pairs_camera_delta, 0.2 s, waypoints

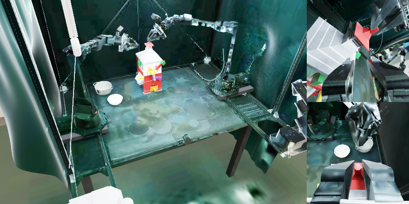R -29 -396 1423, -82 57 9, -34 -60 72, 9. L -110 -354 1420, 94 7 33, 34 -32 -89, 20. Camera 936, 0 -78 -62

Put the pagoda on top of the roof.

R: position x=-3 y=+1 z=+3 rotation rx=-1.7 ry=-1.6 rz=-1.6 grip=-9 | L: position x=-1 y=+0 z=+1 rotation rx=+0.0 ry=+0.1 rz=+0.2 grip=+1
